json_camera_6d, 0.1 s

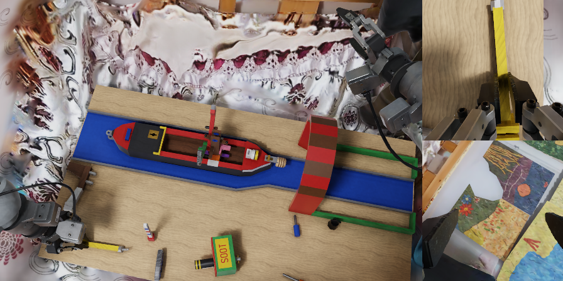R 249 -213 919, -38 -64 66, -49 -47 -74, 86. L -288 238 1141, 34 42 84, -13 91 -40, 10. Camera 1290, 0 -40 -92
{"right": {"position": [0.249, -0.213, 0.919], "rotation": [-0.785, 0.606, 0.131, -0.486, -0.470, -0.737], "gripper": 0.086}, "left": {"position": [-0.288, 0.238, 1.141], "rotation": [0.930, -0.024, -0.367, -0.135, 0.906, -0.400], "gripper": 0.010}}

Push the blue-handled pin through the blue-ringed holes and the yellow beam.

{"right": {"position": [0.251, -0.209, 0.916], "rotation": [-0.787, 0.605, 0.120, -0.480, -0.478, -0.736], "gripper": 0.087}, "left": {"position": [-0.288, 0.235, 1.136], "rotation": [0.930, -0.024, -0.367, -0.135, 0.906, -0.402], "gripper": 0.000}}
